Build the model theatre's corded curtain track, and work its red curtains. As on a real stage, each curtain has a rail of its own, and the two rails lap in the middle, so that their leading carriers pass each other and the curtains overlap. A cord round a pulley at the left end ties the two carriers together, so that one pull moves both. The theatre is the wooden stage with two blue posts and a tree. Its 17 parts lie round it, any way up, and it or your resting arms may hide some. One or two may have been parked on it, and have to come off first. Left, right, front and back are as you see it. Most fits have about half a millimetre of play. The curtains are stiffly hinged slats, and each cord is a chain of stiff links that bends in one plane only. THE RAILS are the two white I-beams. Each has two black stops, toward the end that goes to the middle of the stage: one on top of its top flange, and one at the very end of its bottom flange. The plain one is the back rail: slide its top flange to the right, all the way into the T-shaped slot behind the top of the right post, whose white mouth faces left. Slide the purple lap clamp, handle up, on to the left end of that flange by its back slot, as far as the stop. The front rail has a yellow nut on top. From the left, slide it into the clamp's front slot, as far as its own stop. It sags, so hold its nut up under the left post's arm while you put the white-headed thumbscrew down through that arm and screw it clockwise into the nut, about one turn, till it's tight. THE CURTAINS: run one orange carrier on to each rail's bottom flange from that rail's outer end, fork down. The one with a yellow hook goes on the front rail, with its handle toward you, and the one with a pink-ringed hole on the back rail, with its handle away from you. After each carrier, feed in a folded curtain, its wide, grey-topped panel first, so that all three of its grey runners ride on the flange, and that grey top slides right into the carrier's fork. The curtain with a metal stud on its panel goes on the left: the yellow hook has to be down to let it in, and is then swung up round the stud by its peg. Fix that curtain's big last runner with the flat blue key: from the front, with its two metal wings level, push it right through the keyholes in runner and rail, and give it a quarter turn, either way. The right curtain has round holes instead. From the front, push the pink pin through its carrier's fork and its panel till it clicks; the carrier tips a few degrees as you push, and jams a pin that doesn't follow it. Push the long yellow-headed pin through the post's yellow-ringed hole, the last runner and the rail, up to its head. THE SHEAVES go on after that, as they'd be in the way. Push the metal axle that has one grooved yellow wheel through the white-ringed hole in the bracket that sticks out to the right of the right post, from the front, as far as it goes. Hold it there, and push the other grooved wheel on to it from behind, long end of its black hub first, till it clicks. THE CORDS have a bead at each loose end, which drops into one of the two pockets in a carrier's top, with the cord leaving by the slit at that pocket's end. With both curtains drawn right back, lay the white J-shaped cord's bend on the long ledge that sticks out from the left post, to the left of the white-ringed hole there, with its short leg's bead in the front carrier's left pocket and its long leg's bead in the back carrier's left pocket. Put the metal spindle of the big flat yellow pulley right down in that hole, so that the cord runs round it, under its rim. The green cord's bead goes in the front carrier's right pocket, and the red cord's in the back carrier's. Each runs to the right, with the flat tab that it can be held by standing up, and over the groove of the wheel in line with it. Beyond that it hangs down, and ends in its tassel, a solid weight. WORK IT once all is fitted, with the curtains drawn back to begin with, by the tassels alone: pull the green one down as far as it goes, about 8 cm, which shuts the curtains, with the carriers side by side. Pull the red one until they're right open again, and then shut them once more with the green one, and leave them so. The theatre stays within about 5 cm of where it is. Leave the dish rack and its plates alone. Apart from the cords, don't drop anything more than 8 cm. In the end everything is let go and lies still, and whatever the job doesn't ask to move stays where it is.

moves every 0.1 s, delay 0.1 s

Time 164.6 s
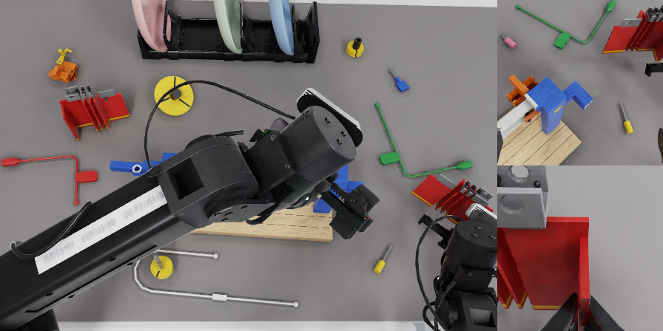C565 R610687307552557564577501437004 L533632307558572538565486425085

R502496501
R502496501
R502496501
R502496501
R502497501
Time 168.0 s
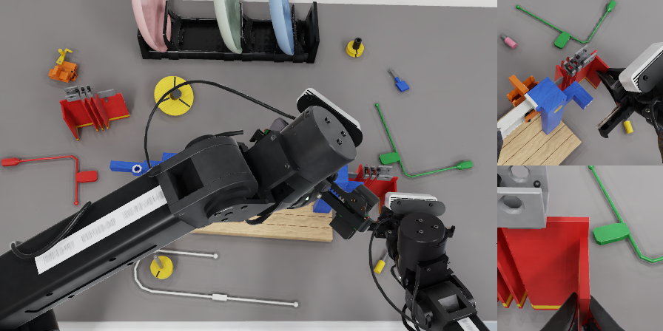C565 R574688323505555584600500494004 L533632307558572538565486425085

R500505497
R499505498
R499504498
R500504498
R500504498
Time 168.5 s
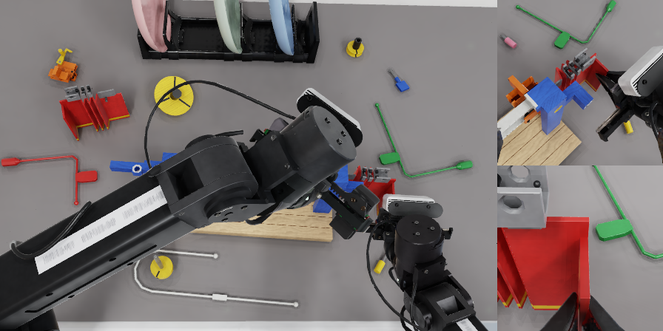C565 R574689322504555583600500495004 L533632307558572538565486425085

R499503498
R499502499
hold
hold
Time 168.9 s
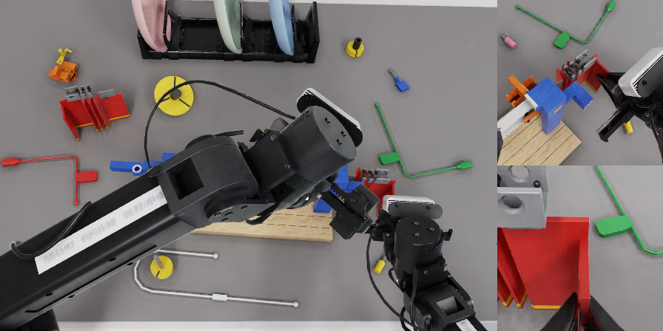C565 R574690322504556583600501494004 L533632307558572538565486425085

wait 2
R500501500
R501503500
R502502500500498499498
R502500500501496499498
R501498501502497499498
R500498501
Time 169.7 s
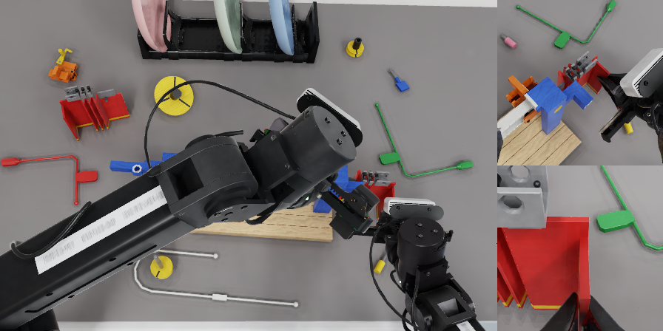C565 R574691321502556583600501496004 L533632307558572538565486425085

R500498501
R500498501
R500498501
R500498501
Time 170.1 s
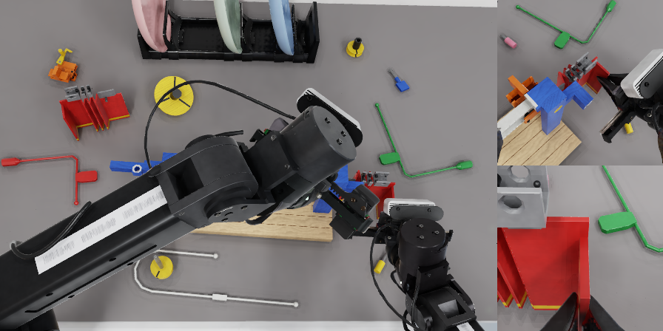C565 R574691321502556583600501497004 L533632307558572538565486425085

hold
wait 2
R501500502500497500498
R501499503500495500498
R499500503500494500498
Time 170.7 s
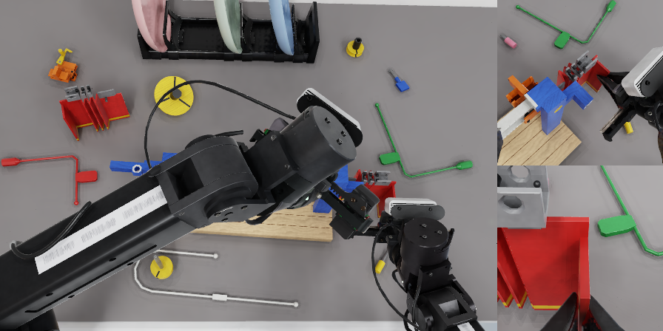C565 R574690322501555583600501499004 L533632307558572538565486425085

R497500503500494500498
R496500502500496500498
R494500501
R494500500
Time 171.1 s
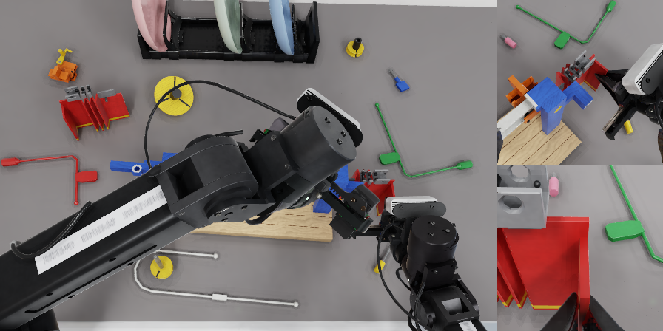C565 R574690323496555583600500504004 L533632307558572538565486425085

R495500501
R496499501
R496499501
R496498501
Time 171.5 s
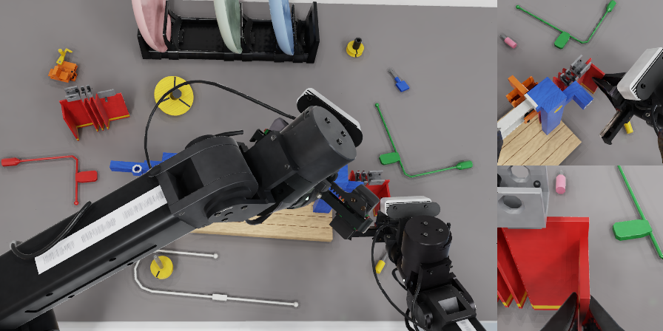C565 R572691323496555583600499506004 L533632307558572538565486425085

R496498502
R497498502
R499497502
R500497501
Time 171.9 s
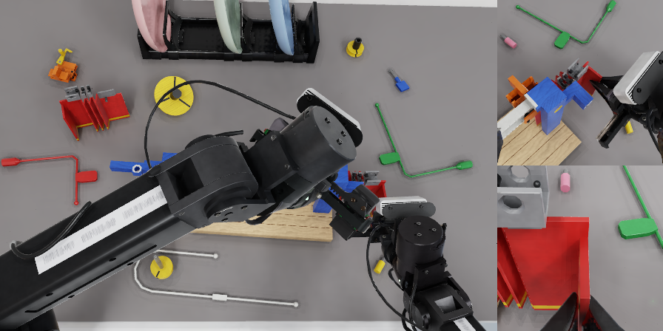C565 R570691322496556583600499506004 L533632307558572538565486425085

R500497501
R500497501
R500498501
hold
hold
